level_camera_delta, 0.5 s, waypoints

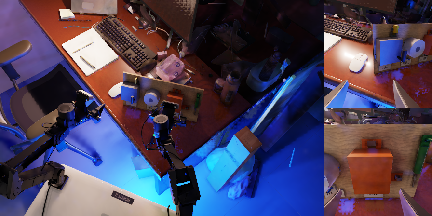R 45 1109 644, 26 35 90, 96 0 -28, 86. L -293 1063 658, 56 31 77, 82 -12 -56, 65. Camera 1244, 0 86 51, 100 0 0

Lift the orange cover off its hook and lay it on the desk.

R513515550503498500501 L500500500500500500501
